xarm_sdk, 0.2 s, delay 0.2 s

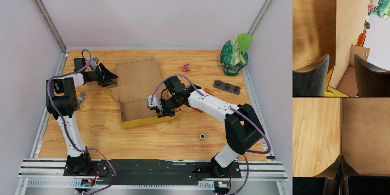R 233 -37 89, -13 66 -74, 98 20 1, 2. L 469 210 69, 45 -80 -41, 9 -42 90, 43. Camera -162 10 956, 50 2 -87, 1 -100 -1
right.set_servo_cartesian([233.3, -37.2, 89.1, 179.4, -42.4, 101.9])
right.set_gripper_position(23)
left.set_servo_cartesian([469.4, 209.5, 68.7, 114.4, -6.4, 26.4])
left.set_gripper_position(419)

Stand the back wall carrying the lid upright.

right.set_servo_cartesian([233.4, -37.2, 89.1, 179.4, -42.3, 101.9])
right.set_gripper_position(0)
left.set_servo_cartesian([467.6, 209.4, 65.2, 114.2, -6.2, 25.9])
left.set_gripper_position(422)
